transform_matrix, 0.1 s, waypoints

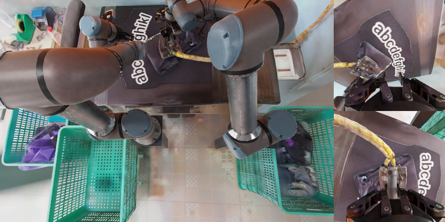R 543 161 146, 1 10 -99, -31 95 10, 30. L 488 386 241, 49 -19 -85, 37 93 0, 44. Camera -134 98 1036, 25 8 -96, 2 -100 -8
right matrix: -0.950 -0.311 0.010 0.543 -0.308 0.946 0.104 0.161 -0.042 0.096 -0.995 0.146; gripper: 0.030
left matrix: -0.786 0.372 0.495 0.488 0.317 0.928 -0.194 0.386 -0.531 0.005 -0.847 0.241; gripper: 0.044

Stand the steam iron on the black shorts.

right matrix: -0.950 -0.311 0.009 0.542 -0.308 0.946 0.103 0.160 -0.040 0.095 -0.995 0.138; gripper: 0.000
left matrix: -0.786 0.372 0.494 0.488 0.314 0.928 -0.200 0.386 -0.532 -0.002 -0.846 0.242
